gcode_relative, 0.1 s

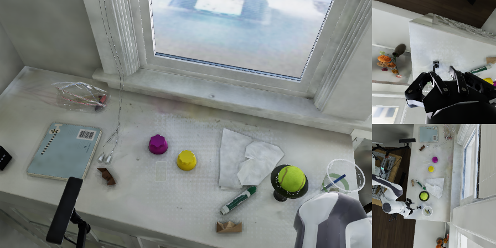R 469 -202 68, 38 17 -91, -43 90 -1, 50. Camera 124 8 761, 54 25 -80, 44 -90 1

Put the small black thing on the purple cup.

G91 G1 X6.1 Y2.1 Z-3.9
